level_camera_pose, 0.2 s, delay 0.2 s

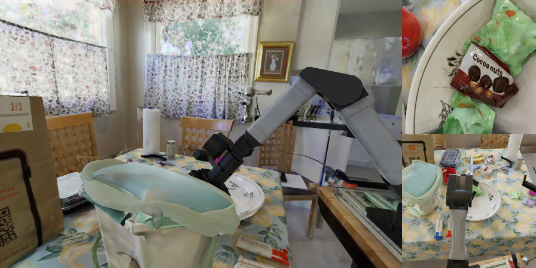R 32 365 548, -55 83 14, 67 33 67, 73. Camera 405, 1 22 98, 100 -5 0
R508591387445583514567533567073

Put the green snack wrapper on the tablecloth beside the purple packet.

R508593387445583513567533567070
